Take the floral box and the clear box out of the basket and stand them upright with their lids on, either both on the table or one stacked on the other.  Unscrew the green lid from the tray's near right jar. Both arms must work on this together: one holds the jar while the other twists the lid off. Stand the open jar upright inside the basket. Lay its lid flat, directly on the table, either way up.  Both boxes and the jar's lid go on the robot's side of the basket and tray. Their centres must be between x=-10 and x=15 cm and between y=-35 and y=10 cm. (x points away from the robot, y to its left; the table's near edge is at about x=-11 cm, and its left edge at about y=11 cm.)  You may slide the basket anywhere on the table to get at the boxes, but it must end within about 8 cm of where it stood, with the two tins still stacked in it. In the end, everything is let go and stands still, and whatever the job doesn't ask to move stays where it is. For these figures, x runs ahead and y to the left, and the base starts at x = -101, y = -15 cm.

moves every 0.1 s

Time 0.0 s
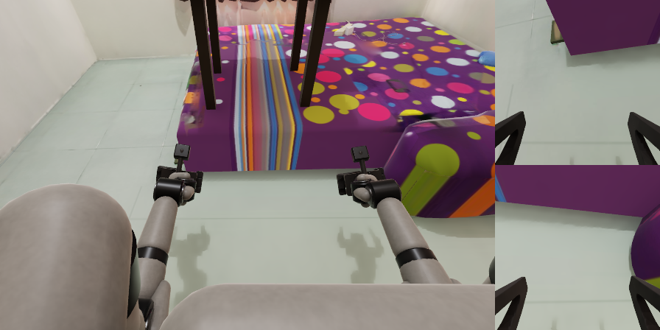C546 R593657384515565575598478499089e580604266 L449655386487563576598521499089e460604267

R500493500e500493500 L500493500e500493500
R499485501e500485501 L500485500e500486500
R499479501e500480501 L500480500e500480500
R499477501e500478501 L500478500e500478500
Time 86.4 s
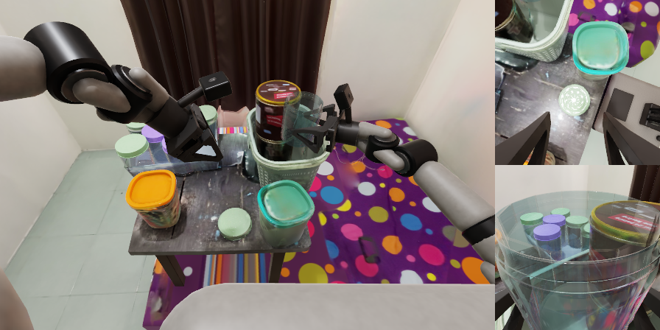C546 R533595378414513550550500587082e601586268 L487579338555581519532500405045e419508258

L534470521500519502500
L537484520499517501500
L535494519500514501500
L533497518499513501500
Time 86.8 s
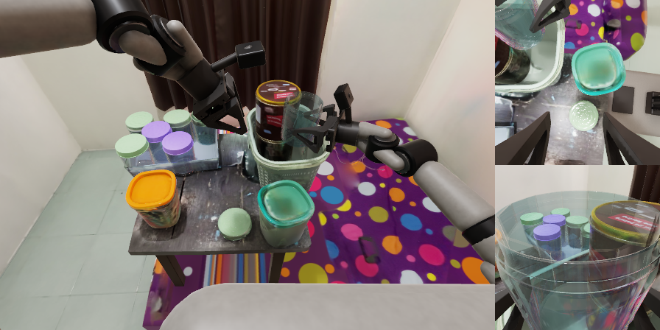C546 R533595378414513550550500587082e601586268 L500572346556582507511501401045e423509271

L522499511499508500500e508511525
L523500512500507500500e509512525
L527504514499509501500
L535502517499512501500
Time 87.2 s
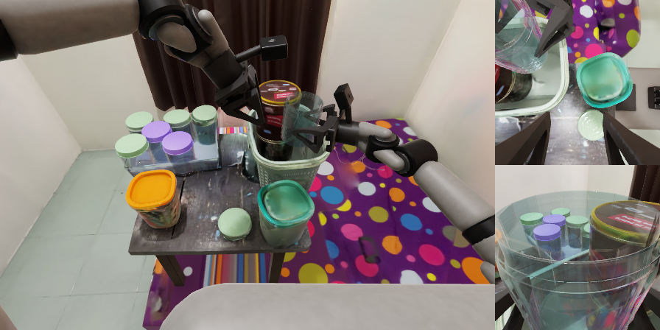C546 R533595378414513550550500587082e601586268 L509572353556583500499501400045e428514282

L525499510499508500500
L525499512500508499500
L528500516500510500500
L535500519500511500500
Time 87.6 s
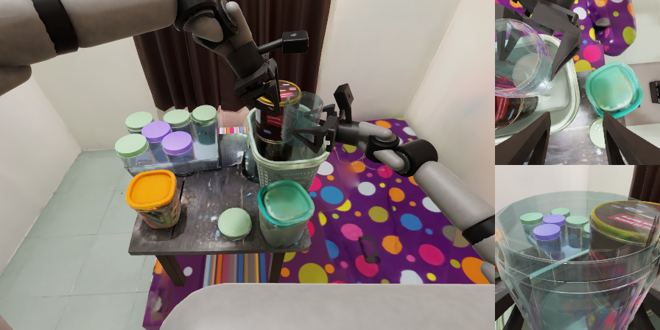C546 R533595378414513550550500587082e601586268 L518572359554584494487501401045e437517292

L528500509499509500500
L526501510499509500500
L527502516500510500500
L531502517500511500500
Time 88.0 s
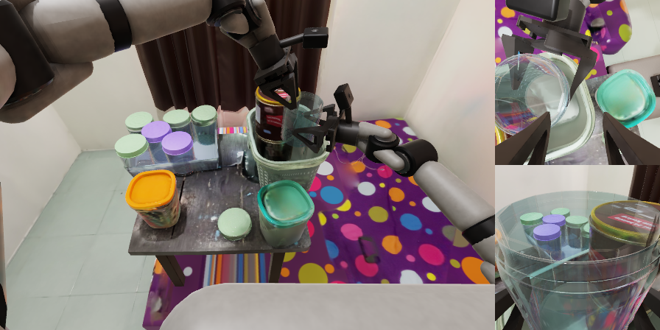C546 R533595378414513550550500587082e601586268 L527572366552584487475500403045e446520300

L527502507499509500500
L516509503500504499500
L507515501e503513505
L502518502
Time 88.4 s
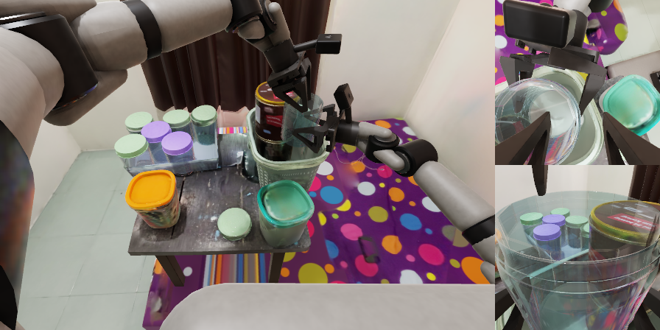C546 R533595378414513550550500587082e601586268 L533576367551584483470499405045e452524303

L503510501
L503506500
L504506500
L503508500
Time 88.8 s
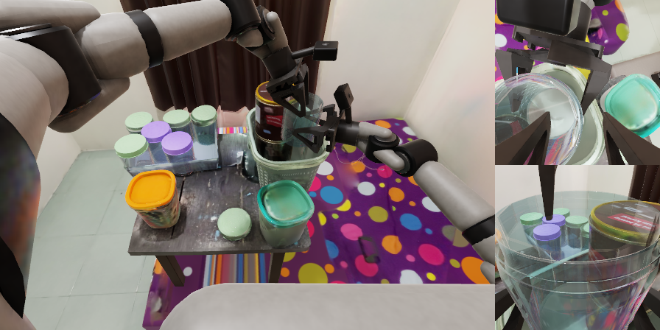C546 R533595378414513550550500587082e601586268 L533579367552584483470499404045e452526304

L504509499
L503510499
L502510499
L502509499
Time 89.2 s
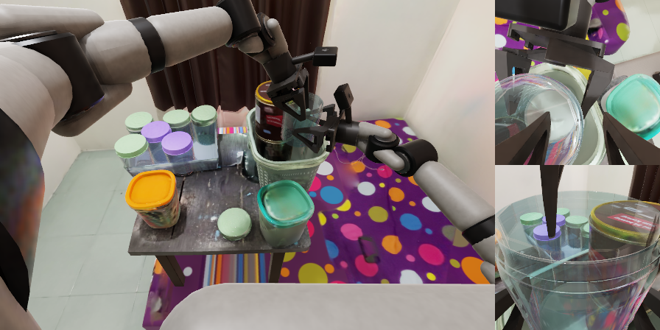C546 R533595378414513550550500587082e601586268 L533581367552584483470500405045e452528304

L502506500500501500460
L502504500500501500460
L502502499500501500471
L502502499500500500491
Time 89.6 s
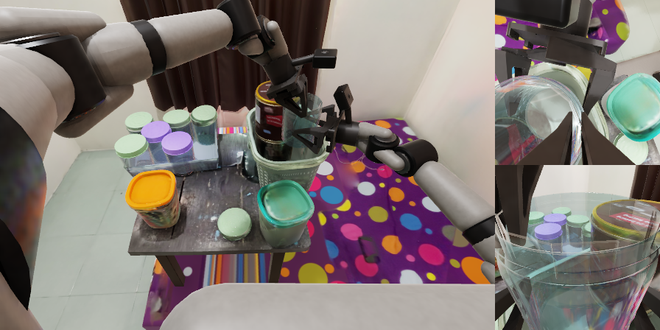C546 R533595378414514549549500587082e601586268 L533582367552584483469500405007e452528304

L502502499500500500494
L502502499500500500494
L502502499500500500494
L502502499
L502502499
L502502499
L501502499
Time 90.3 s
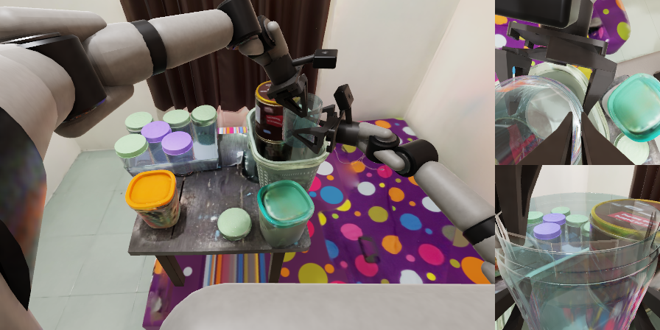C546 R533595378414514549550500587082e601586268 L533582367552584484470500405007e452528304

L501502499
L501501499
L501501499
L501501499
L501501498
L501501498
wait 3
R500499499500500500514
R500498499500500500509
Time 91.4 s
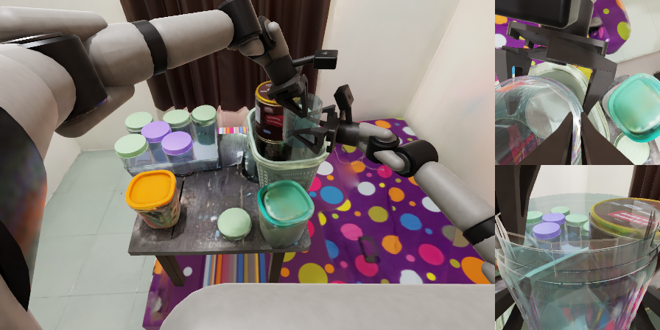C546 R533595378414513550551500586084e601586268 L533583367551584483470500405006e452528304

R499498500500500500508
R499501498 L500496501
R499501498 L500495502
R499502498 L500496502
R500502498 L500496501
R512500491 L501496501
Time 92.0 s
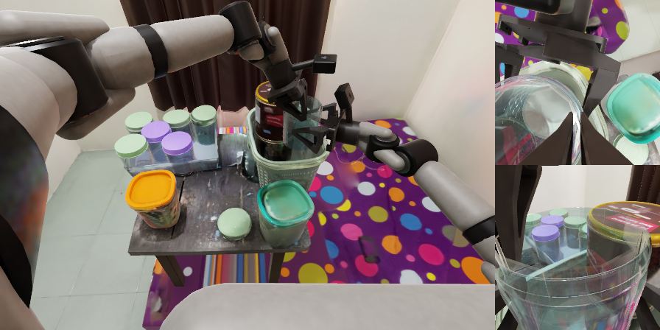C546 R533594378415512551551500586089e602585267 L533584367551584483470499405006e452529304

R525498483 L500496501
R533500479 L500496501
R521508483498499498500 L499497501
R518511481497498498500 L499497501
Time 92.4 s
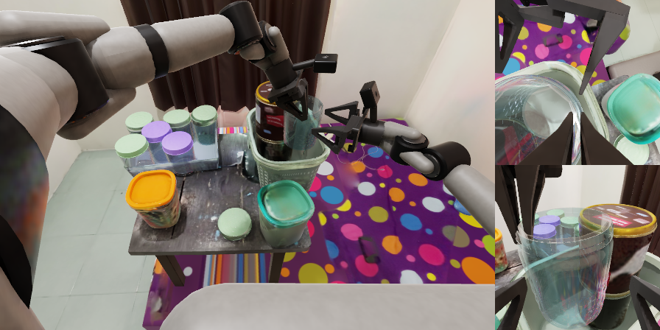C546 R544591373415512552552499585089e608582260 L534584367552584483470499405006e452529305

R522503478499497499500 L499497501
R531503477499498498500 L499497501
R517508482497497498500 L499497501
R515510481497497498500 L500504505
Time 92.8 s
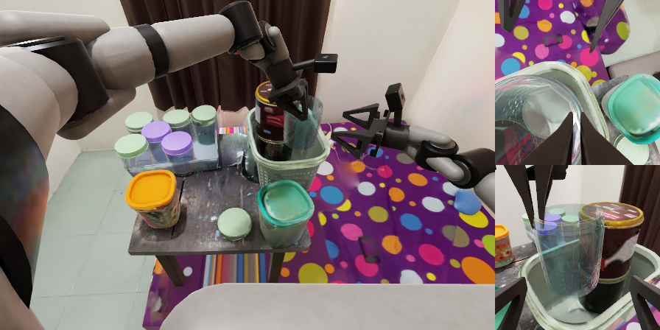C546 R554589368415511552552499585089e613579253 L534584367552584483470499405006e453529305

R523504478498497499500 L501512510
R530504476498498498500 L501516512
R515509481497497498500 L502510507
R501512488497497499500 L503515505
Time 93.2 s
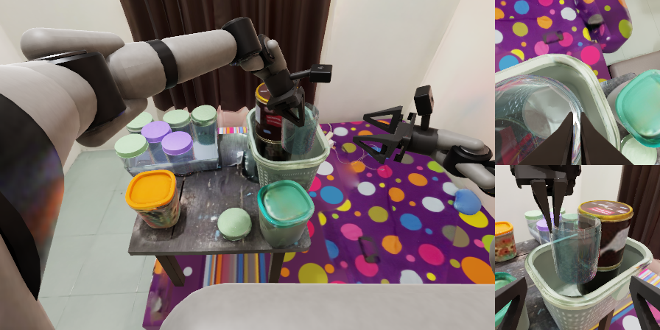C546 R564587362416512552553498585089e616577247 L534591370551584483470498405006e455533306

R495509493498497500500e498503497 L503524506
R496506494498497499500 L502522505
R496505495498497499500 L501526503
R496506495498498499500 L501530502
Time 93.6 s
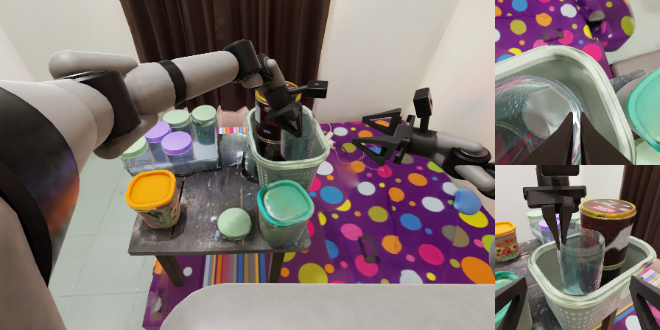C546 R563588362415512552552499585089e615577247 L534602372552584483470499405006e458539307

R496506495 L501527501
R497506495 L500531499
R498507496 L500533501
R498507496 L501529501
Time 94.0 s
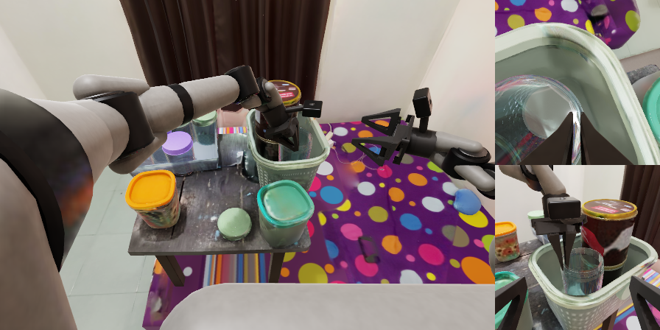C546 R563588362415512551552499586089e615577247 L533615372551584483470499405006e460545308

R498506496 L502525500
R498506496 L502522501
R498506496 L502519501
R498506496 L502514502
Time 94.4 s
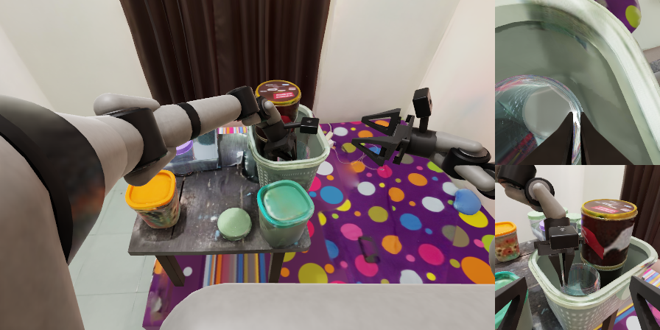C546 R563588362415512551552499586089e615577247 L533625371551584482470498405006e462550308

R498506496 L502506503
R498505496 L502504503
R498504497 L502504504e501507499
R499501498 L501504504
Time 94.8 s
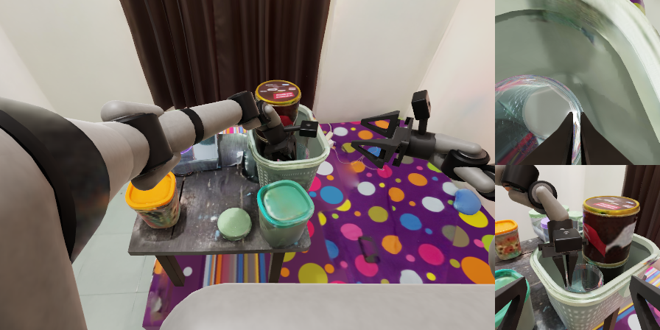C546 R563589361415512551551500586089e615577246 L534628372551584483470499405006e464552308

L501506500
L502505500
L501505502
L501503503
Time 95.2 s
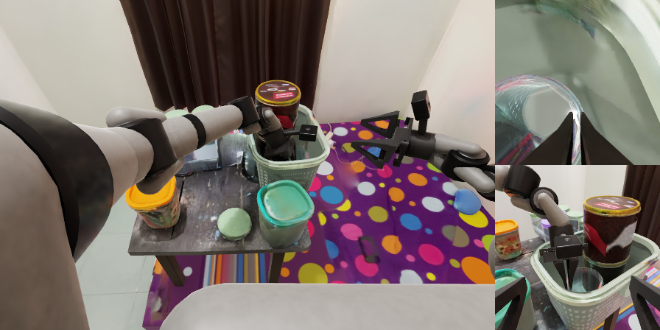C546 R563589361415513550551500586089e615577246 L534630372551584483470499405006e464554307

L500501501
hold
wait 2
L499501500500500500521
L500501500500500500521
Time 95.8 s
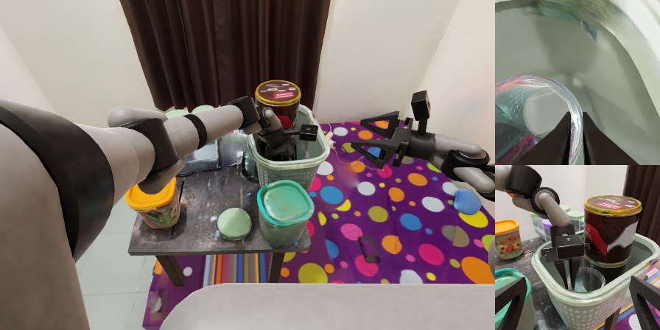C546 R563589361414513550551500586089e615577246 L534630372552584483469499405017e465554308

L499501500500500500516
L498500501
L498498502
L498498502
L499498502
L499476502
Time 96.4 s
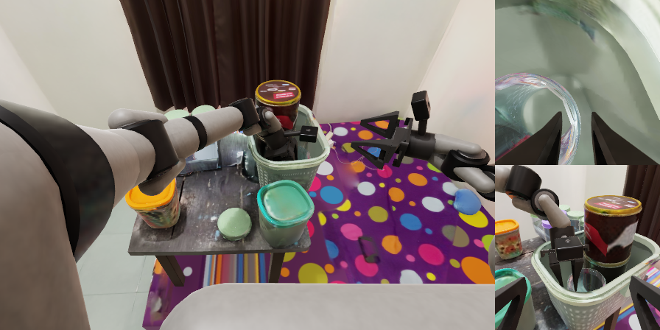C546 R563589361414513550551500586089e615577246 L535630371552584482469499405025e464554307

L499455502
L498441504
L496441504
L488447501
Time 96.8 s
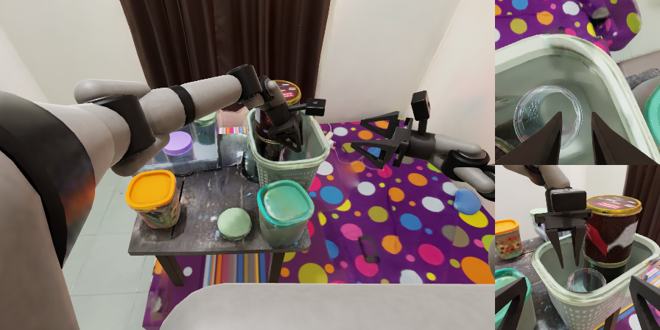C546 R563589361414513550551500586089e615577246 L535609372553583483469500405025e458544307

L483449499
L472453499
L466454499
L476473500
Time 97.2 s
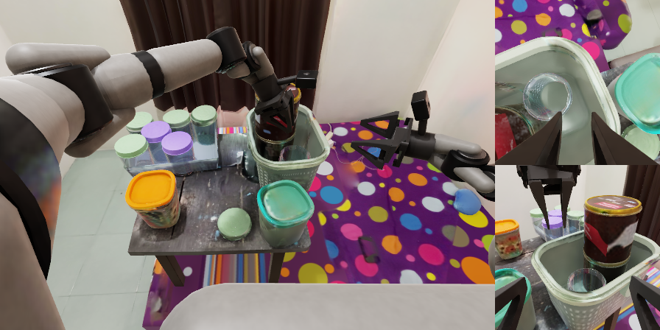C546 R563589361414513550551500586089e615577246 L525593371551584483469500405025e451535305

L490488502e492498497
L501496499e498503500
L501500498
hold
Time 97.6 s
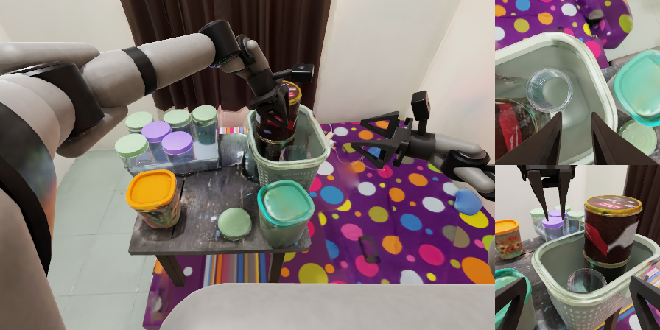C546 R563589361414513550551500586089e615577246 L524591371552584483470500405025e449535304

L499498500
L499498500
L499498500
L499498500
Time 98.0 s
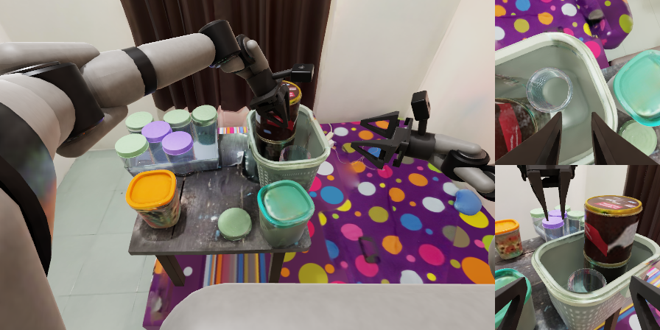C546 R563589361414513550551500586089e615577246 L524591371552584483470500405025e449535304

L499498500
L499498500
L500498500
L500498500
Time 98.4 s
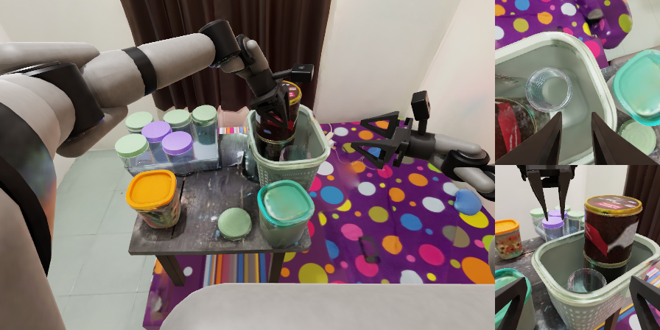C546 R563589361414513550551500586089e615577246 L524591371552584483470500405025e449535304

L500498500
hold
hold
hold
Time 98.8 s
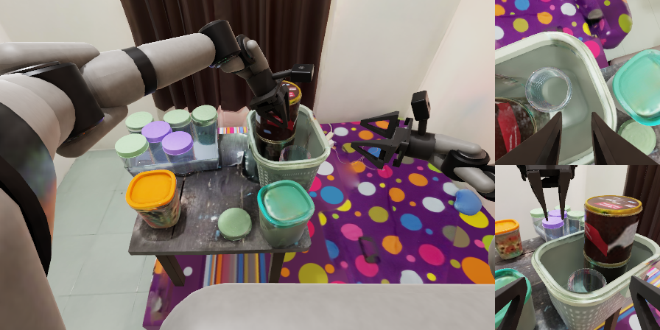C546 R563589361414513550551500586089e615577246 L524591371552584483470500405025e449535304

done
